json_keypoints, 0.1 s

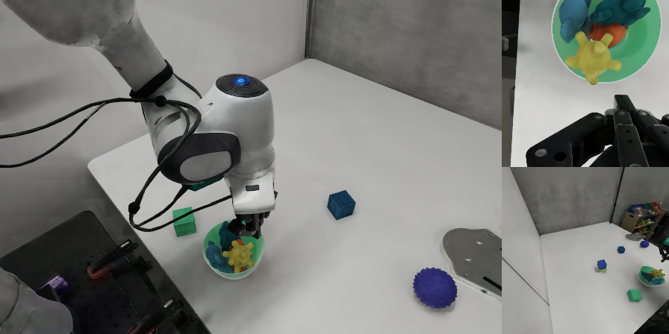R 423 -119 185, 2 -1 -100, 99 14 2, 3. Camera 174 -404 728, 48 55 -68, 73 -68 -4
{"arm": {"points": [421.1, -117.9, 305.1, 412.3, -120.5, 184.9, 434.6, -117.3, 185.3]}}

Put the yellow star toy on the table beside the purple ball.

{"arm": {"points": [419.7, -105.2, 299.0, 386.1, -117.0, 180.1, 447.1, -98.8, 178.1]}}
